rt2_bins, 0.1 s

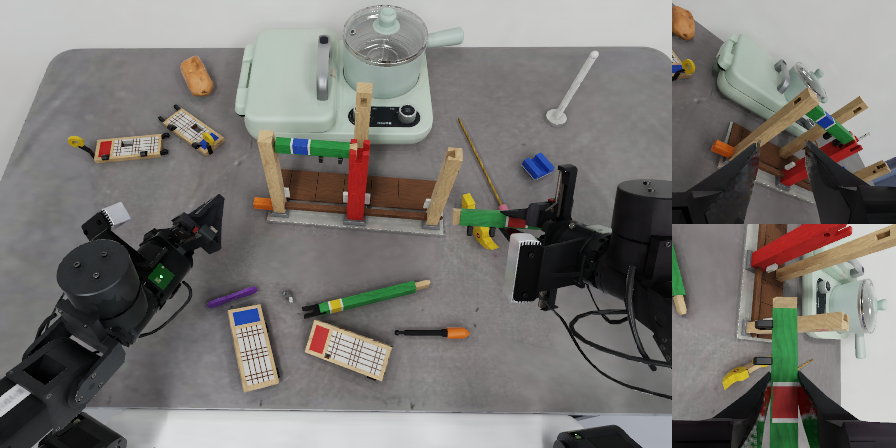R 288 -219 197, 68 38 -63, 68 1 74, 19. L 303 171 197, 91 -34 -22, -9 -70 71, 32. Camera -2 -1 702, 49 1 -87, 1 -100 0

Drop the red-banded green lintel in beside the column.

0 137 140 140 127 108 131 235 117 144 129 155 132 116 162
